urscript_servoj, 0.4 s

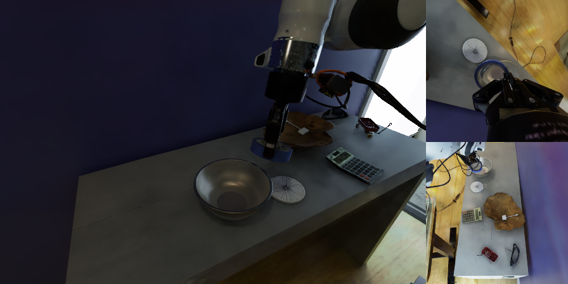R joints -14 40 63 -118 -34 140 31, 402 467 175, -10 24 -97, -57 78 25, 11. Camera 138 763 436, 74 -43 -53, -51 -86 -2
servoj([-0.2506, 0.7055, 1.0913, -2.0513, -0.5993, 2.4441, 0.5383])
rq_move(222)

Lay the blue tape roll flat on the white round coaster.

servoj([-0.2910, 0.5671, 1.1047, -2.1784, -0.6818, 2.3668, 0.4671])
rq_move(255)
